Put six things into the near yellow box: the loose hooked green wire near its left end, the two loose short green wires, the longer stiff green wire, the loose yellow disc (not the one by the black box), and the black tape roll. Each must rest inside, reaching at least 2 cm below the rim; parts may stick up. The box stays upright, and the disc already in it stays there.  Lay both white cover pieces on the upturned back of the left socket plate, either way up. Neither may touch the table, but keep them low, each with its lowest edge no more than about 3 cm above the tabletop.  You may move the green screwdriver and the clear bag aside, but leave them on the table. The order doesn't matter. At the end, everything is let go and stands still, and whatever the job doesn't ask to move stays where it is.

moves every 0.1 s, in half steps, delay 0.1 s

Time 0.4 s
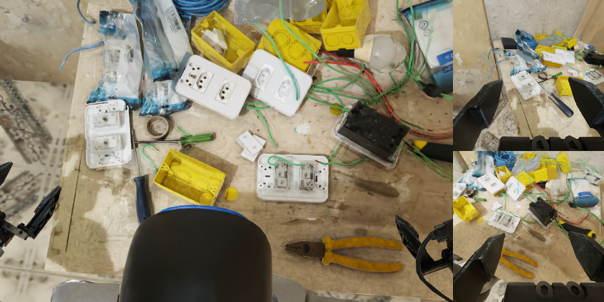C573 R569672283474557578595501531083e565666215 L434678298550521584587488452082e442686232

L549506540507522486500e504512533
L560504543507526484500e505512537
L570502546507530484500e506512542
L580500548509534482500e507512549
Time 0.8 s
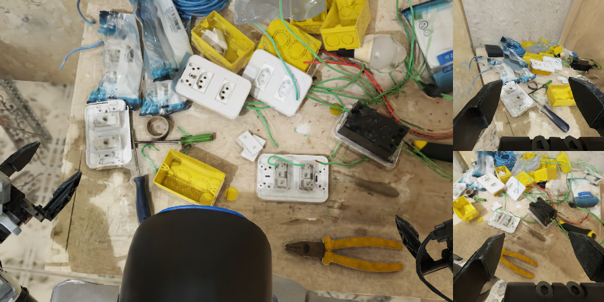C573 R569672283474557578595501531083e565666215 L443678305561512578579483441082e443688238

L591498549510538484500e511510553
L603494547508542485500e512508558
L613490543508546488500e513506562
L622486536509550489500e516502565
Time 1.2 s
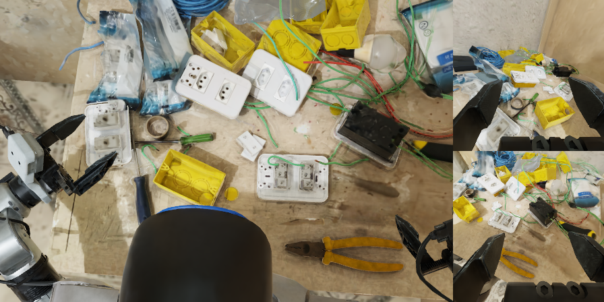C573 R569672283474557578595501531083e565666215 L458676313578500562561480423082e445690247

L631482528512552492500e517498567
L639480519512556495500e520494567
L644478506513558500500e523490570
L648480492512560505500e525486570
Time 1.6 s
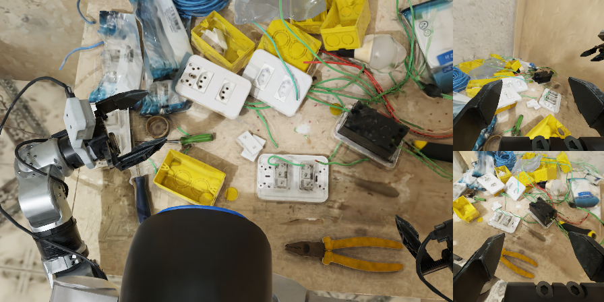C573 R569672283474557578595501531083e565666215 L480673318593492535534483407082e448690259

L648484480513558510500e527482569
L646488468516558515500e530476569
L638494456518558519500e531470568
L631504447521558524500e533466567
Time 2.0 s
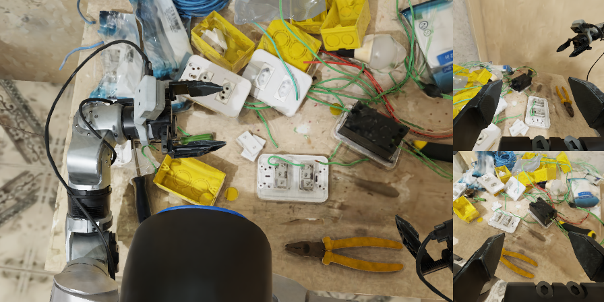C573 R569672283474557578595501531083e565666215 L505670315600496501500492400082e452686271

L620514440522556529500e532460562
L608526435524554535500e533456561
L592536435527550538500e534454555
L576548438529546541500e533452551
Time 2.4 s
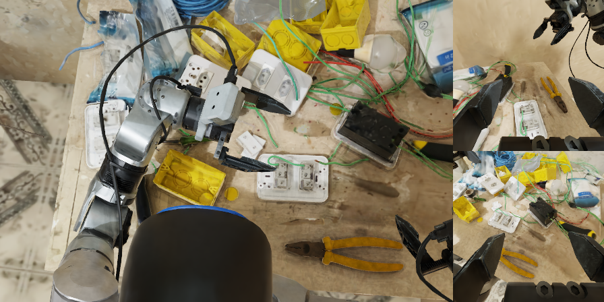C573 R569672283474557578595501531083e565666215 L525672305594515468468500405082e457680281

L560556444532544544500e533448545
L542564454533540545500e533446542
L527570467536534546500e531446537
L511572482539530546500e530446532
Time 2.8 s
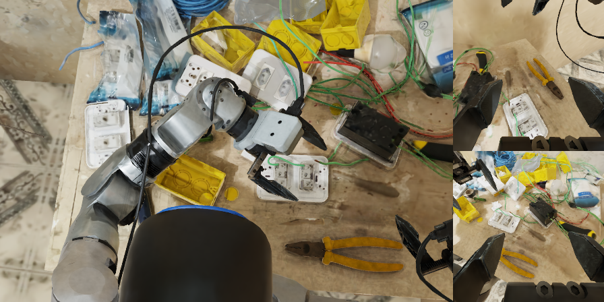C573 R569672283474557578595501531083e565666215 L534682295575544451444504417082e463671289

L499570498540526547500e529444528
L486566514542524546500e529444525
L476562528543520545500e527446519
L470554541543516542500e524448516
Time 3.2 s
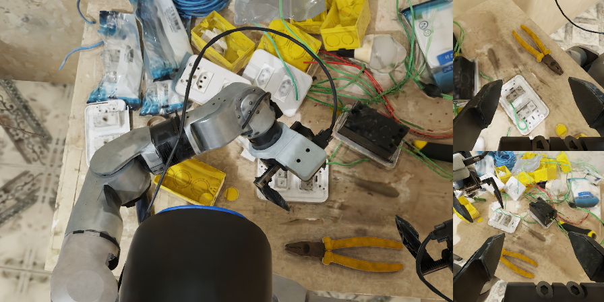C573 R569672283474557578595501531083e565666215 L532697295547576455429502429082e468661294

L464544554542512540500e522450513
L461532562542510538500e522452510
L458522567541508533500e519454507
L459512572540508532500e516456507
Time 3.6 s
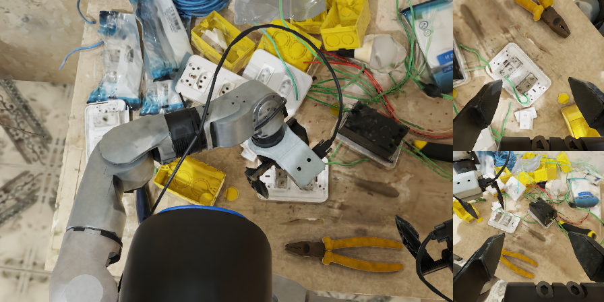C573 R569672283474557578595501531083e565666215 L525704302526591469424500435082e471654296

L460502573537506529500e517458504
L463494571535502526500e515462503
L468488567534502521500e511466501
L474484562530502517500e510470499
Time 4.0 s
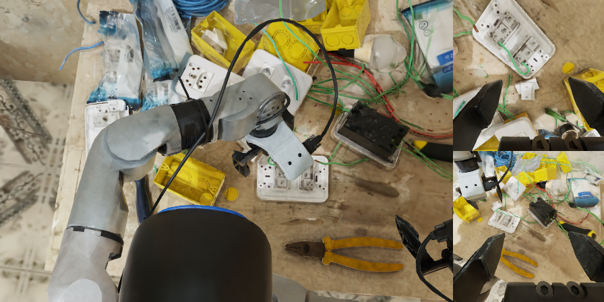C573 R569672283474557578595501531083e565666215 L518706311508599486422497438082e473649297

L478482555524500513500e508474501
L486480546521500509500e507478499
L494480534515500506500e507484499
L502480524511500501500e504486499
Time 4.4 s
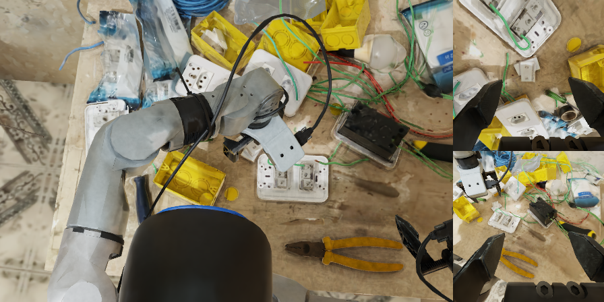C573 R569672283474557578595501531083e565666215 L513706317499600495422497438082e474646297

L507482520510500499500
L508482519509500498500
L509480516509500498500
L507480518507500496500
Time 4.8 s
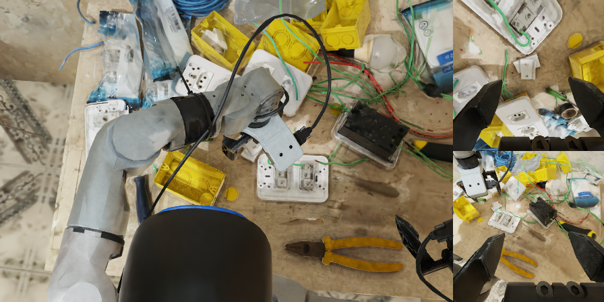C573 R569672283474557578595501531083e565666215 L513706318498600497422497438082e474645297

L508486512506500498500
L505492509
L502494509
L503496503
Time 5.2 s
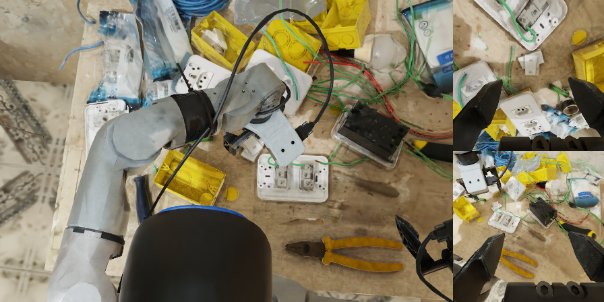C573 R569672283474557578595501531083e565666215 L513704320499600499422499438082e474644297

hold
hold
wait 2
L500516497500500500460
L499530496500500500460
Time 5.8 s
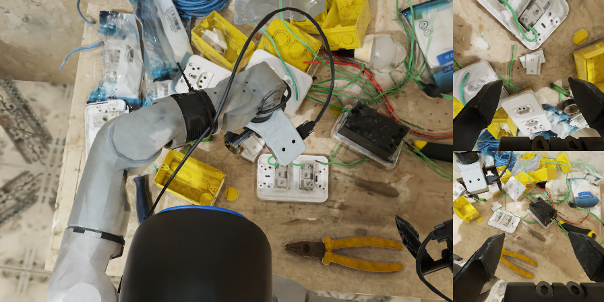C573 R569672283474557578595501531083e565666215 L514704320499600500421499438076e475645297

L499544496500500500470
L495548497500498500489
L496548495
L495544497
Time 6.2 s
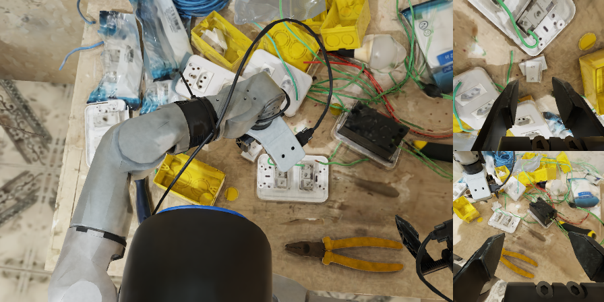C573 R569672283474557578595501531083e565666215 L514710319500600500422500438040e475648296

L496534498
L494528500
L494526500
L496526498
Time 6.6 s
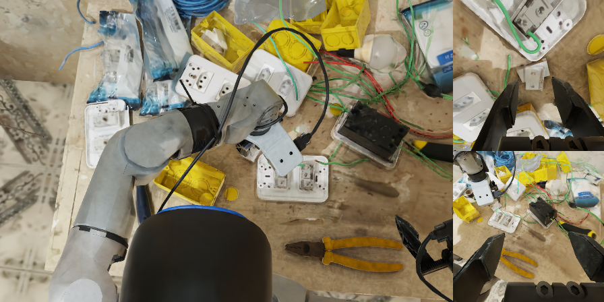C573 R569672283474557578595501531083e565666215 L514715319501600500422501438040e476651296

L496520498
L494518500
L493518498
L495516497
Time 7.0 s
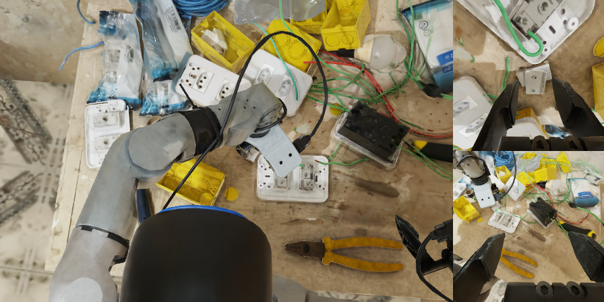C573 R569672283474557578595501531083e565666215 L514718319501600500422501438040e477653295

L495514497
L495514497
L495516497
L495516497
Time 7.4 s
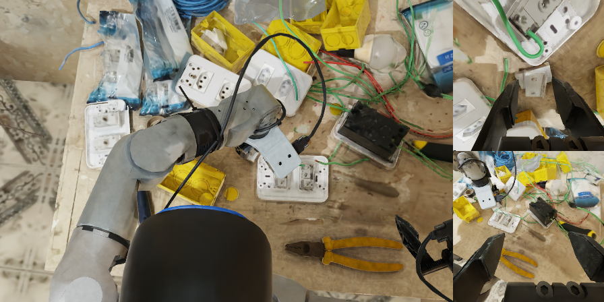C573 R569672283474557578595501531083e565666215 L514719319501600500422501438040e477654295

L496512495
L495512497
L495512494
L493512495
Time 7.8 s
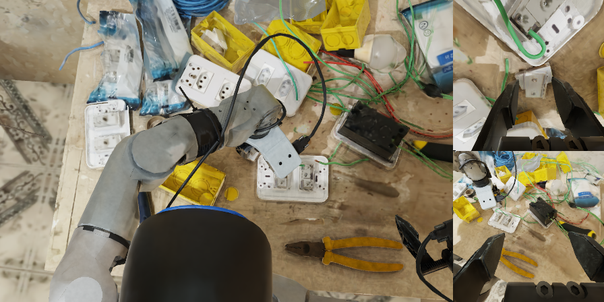C573 R569672283474557578595501531083e565666215 L514719320501600501422501438039e478654295

L493512495
L495510494
L495510494
L495510494
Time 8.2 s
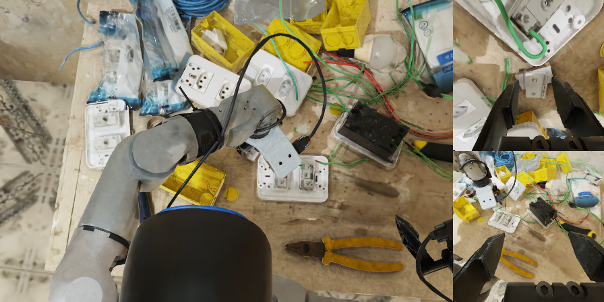C573 R569672283474557578595501531083e565666215 L514719320501600501422501438039e478654295

L495510494
L495510494
L495510494
L495510494
L495510494
L495506494
L495504494
L495504494498500504473
L493504495498500504473
L492504494497500503483
L494504492497500503489
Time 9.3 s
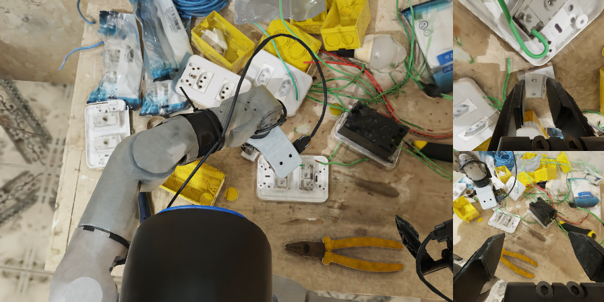C573 R569672283474557578595501531083e565666215 L515719320501600502422502438024e478654295

L493504495497500503489
L495504497497500503489
L495478494
L496454495
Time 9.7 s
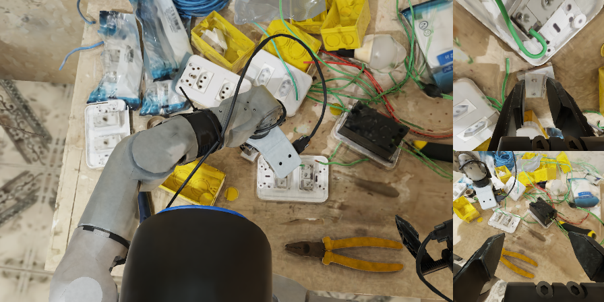C573 R569672283474557578595501531083e565666215 L514719320500600501421501438024e477653295

L503432497
L513422500
L515420496498498494490
L515420493496498493490
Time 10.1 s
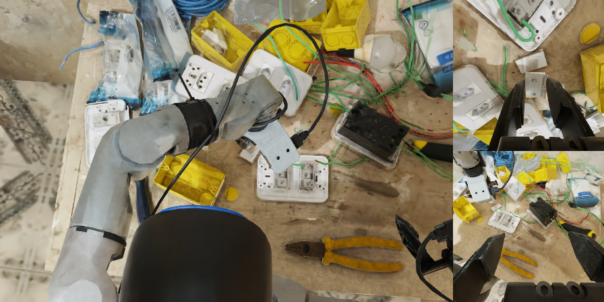C573 R569672283474557578595501531083e565666215 L512710320496600502421499439024e475647297

L515420493496498493490
L513420494496498493490
L515444493496498493490
L513468494496498493490
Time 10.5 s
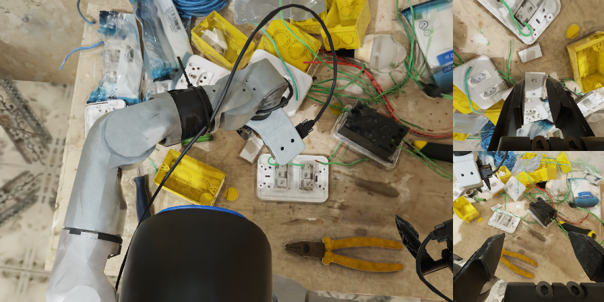C573 R569672283474557578595501531083e565666215 L512698320496600502421498439024e473641297

L513486494496498493490
L513486497498498491490
L513486497498498491490
L513486497498498491490
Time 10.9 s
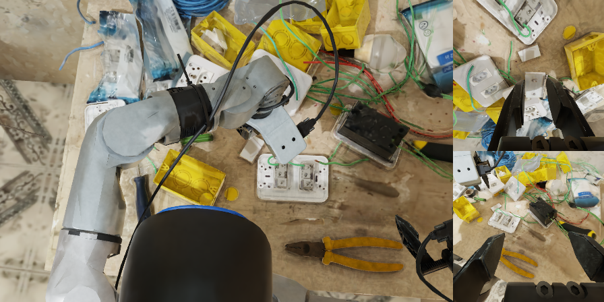C573 R569672283474557578595501531083e565666215 L512697319496600501421498439024e473639297

L510490499499498493490
L506494500
L503496500
hold
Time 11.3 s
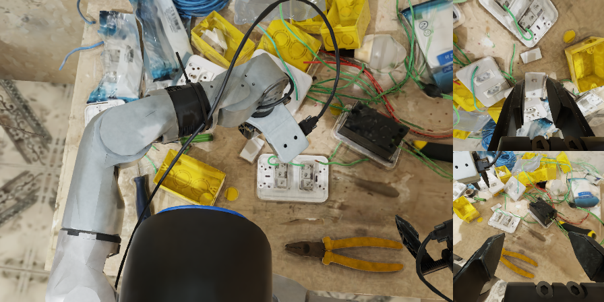C573 R569672283474557578595501531083e565666215 L513695319499600500421500438024e473639297

hold
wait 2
L492502506500496500490e497500500
L470508520499484498490e483502504
L439518539499466498490e461502507
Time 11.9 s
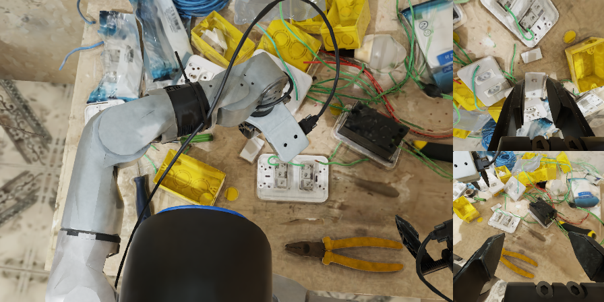C573 R569672283474557578595501531083e565666215 L513695320500600500422501437024e471639297

L401528553496448498490e440506506
L371540555496436498490e426508502
L344546551496428498490e414508497
L328548538496424501490e412508488
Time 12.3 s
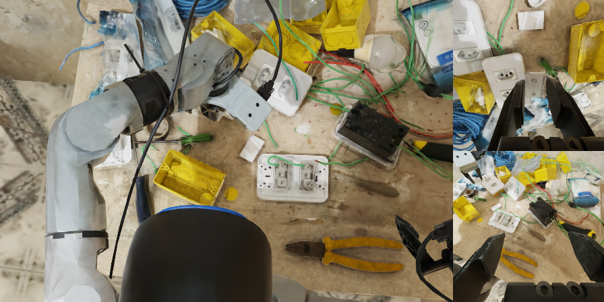C573 R569672283474557578595501531083e565666215 L491700331503600501451502413024e459639297

L321548521495424504490e414508482
L325546504497428505490e422506477
L342540490498436507490e433504473
L374534481496448508490e448504476
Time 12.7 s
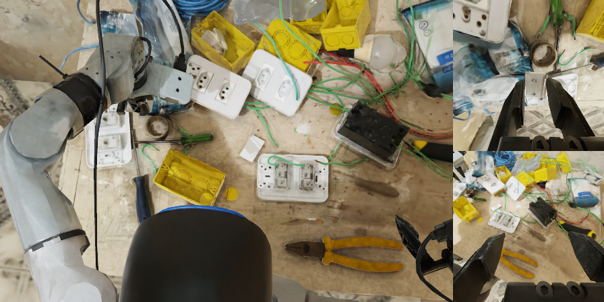C573 R569672283474557578595501531083e565666215 L463705334502600501490501401024e446640295

L416526482497466505490e469504485
L458516488497484505490e486504493
L482510491497494503490
L492508494
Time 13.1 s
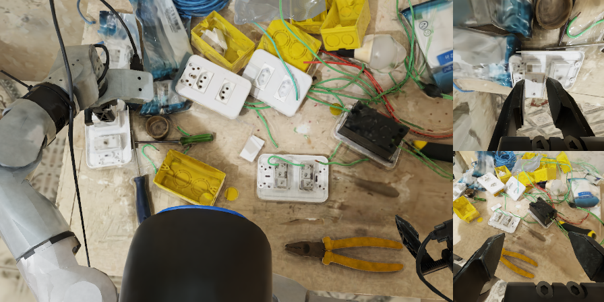C573 R569672283474557578595501531083e565666215 L450708332500600501509501400024e440640292

L495506497
L493504498
L492506496
L493504498
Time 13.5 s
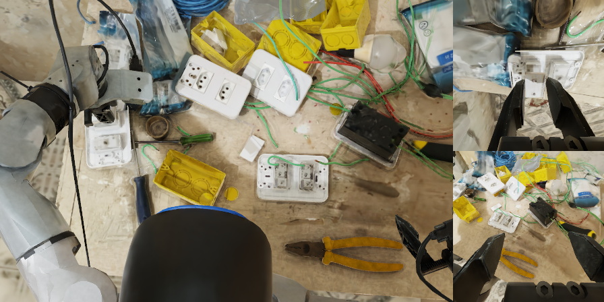C573 R569672283474557578595501531083e565666215 L450709332500600500510500400024e439640292

L496502498
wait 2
L498508501
L501512504
L501518504
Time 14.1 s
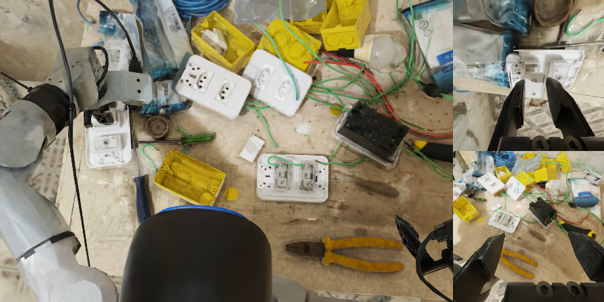C573 R569672283474557578595501531083e565666215 L450710331499600499510499401024e440641292

L501520504
L503518503
L504512505
L504506505
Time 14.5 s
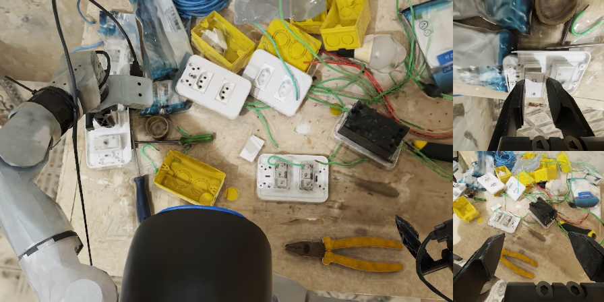C573 R569672283474557578595501531083e565666215 L449713331499600499510499401024e440643293

L503502503
L503500503
L504500502
L504500502502502499514
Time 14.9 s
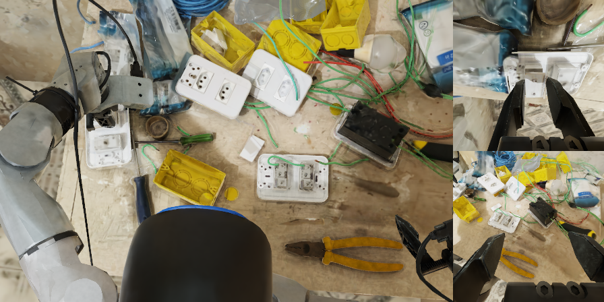C573 R569672283474557578595501531083e565666215 L449714332499600499510499401024e441643293

L504500502502502499510
L503500500500502500506
hold
hold
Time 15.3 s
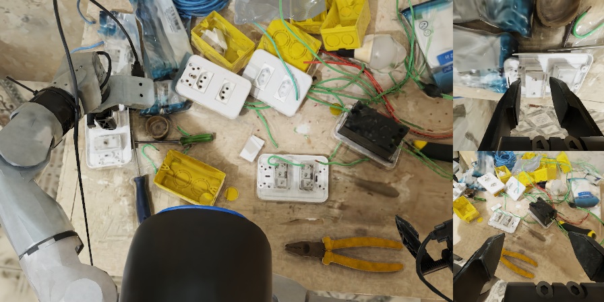C573 R569672283474557578595501531083e565666215 L450714332499600499509499400033e440643293

hold
L498476501
L498454501
L500436500500500500523
L497436497500500503523
L496460495500500503514
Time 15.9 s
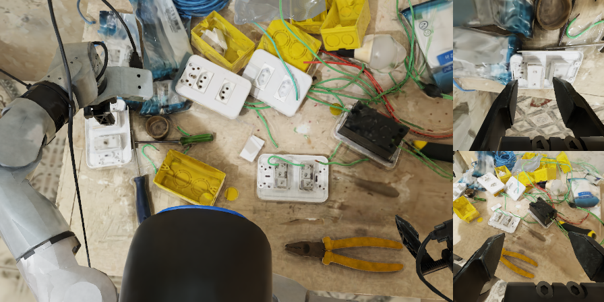C573 R569672283474557578595501531083e565666215 L451706332500600500510500400048e440639292

L495484497
L494498500
L494498502
L494498502
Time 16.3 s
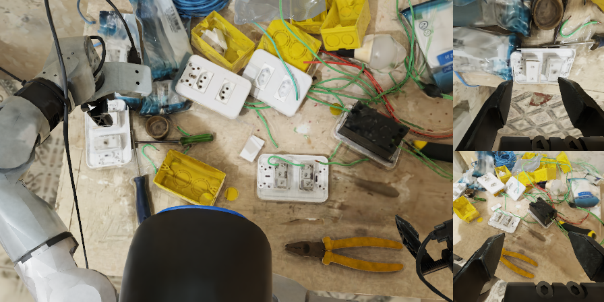C573 R569672283474557578595501531083e565666215 L451703332500600500510500400055e439636291

L494498502
L496498501
hold
hold
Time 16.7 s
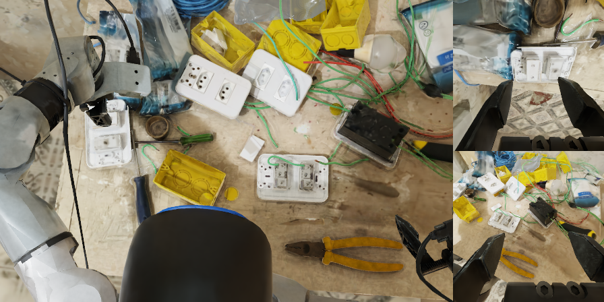C573 R569672283474557578595501531083e565666215 L450702332499600500510500400055e439636291

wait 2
L510500502500502500500e505500503
L532500507500510500500e518502511
L567500511500520500500e538506520
L603500513501530502500e557508527
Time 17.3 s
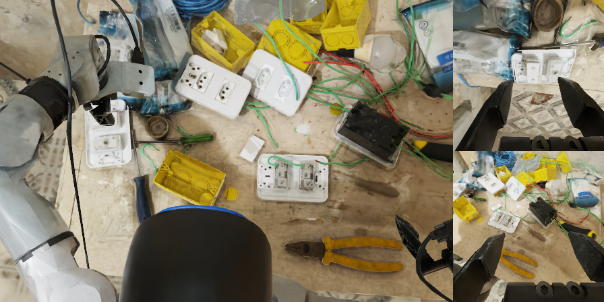C573 R569672283474557578595501531083e565666215 L453703332499600500506500400055e441637292

L632500511503538500500e573510530
L652500500503542500500e587512528
L660500485503544500500e593514520
L663500469502544499500e597514512
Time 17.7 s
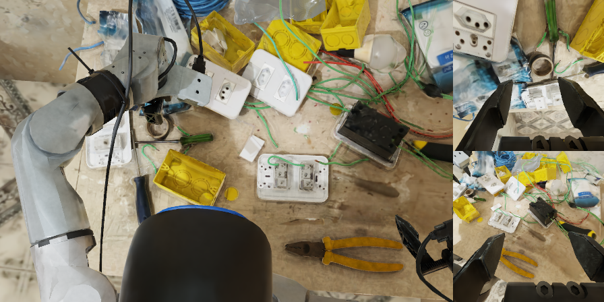C573 R569672283474557578595501531083e565666215 L477704333498600500481500402055e454639297

L655500457500542497500e593514502
L642500448500540497500e587512494
L618500444500534497500e573510490
L589498451500524497500e555508488
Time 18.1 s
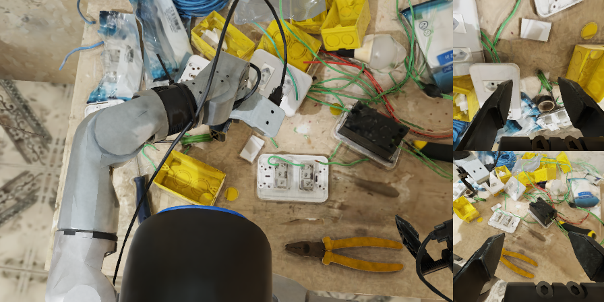C573 R569672283474557578595501531083e565666215 L504705324498600500455499411055e470641298

L557498468500514497500e535506492
L528496487500506497500e515502496
L510496497
L506498498
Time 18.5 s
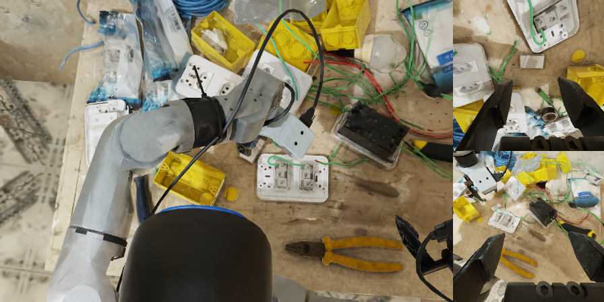C573 R569672283474557578595501531083e565666215 L513705319499600500448500415055e477642296

L506498498
L504498499
L504498499
hold
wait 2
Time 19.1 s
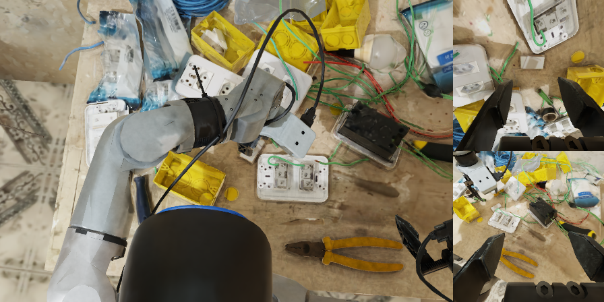C573 R569672283474557578595501531083e565666215 L514704319499600500448500415055e477642296

hold
L500516500
L499530498
L499542498
L494546500
L494546500
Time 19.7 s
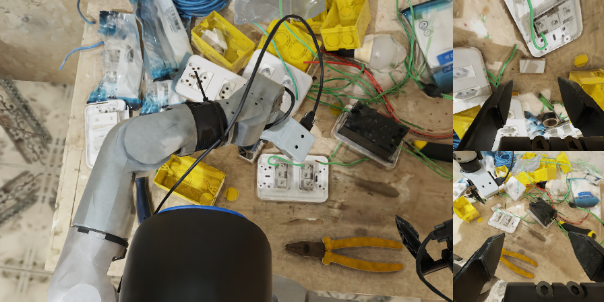C573 R569672283474557578595501531083e565666215 L514709318500600500448500415055e477645296

L494546500
L497546500
L496544501
L494534502
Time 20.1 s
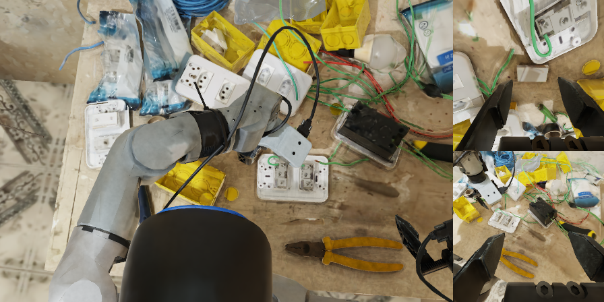C573 R569672283474557578595501531083e565666215 L514716318500600500448500415055e479650295

L496526501
L497518500
L496514498
L495512497
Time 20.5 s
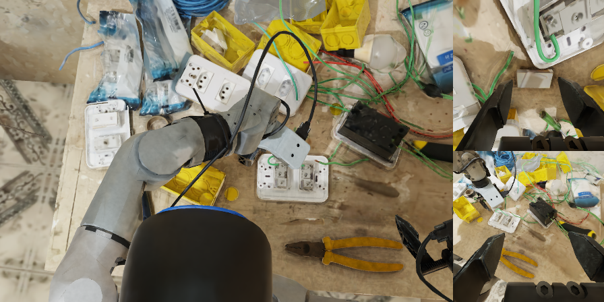C573 R569672283474557578595501531083e565666215 L514719319500600500448500415055e480653294

L495510497
L495510497
L496508495
L496508495
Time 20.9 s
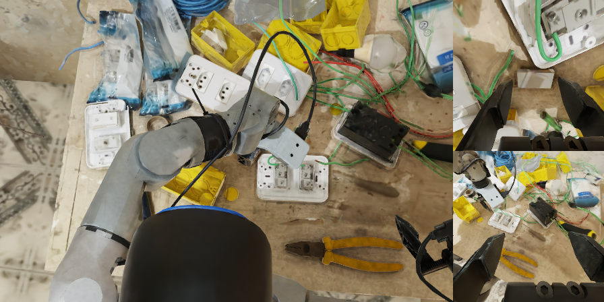C573 R569672283474557578595501531083e565666215 L514720319500600501448500415055e480653294

L496508495
L496508495498502501474
L497506497498502501474
L499502498500500500485
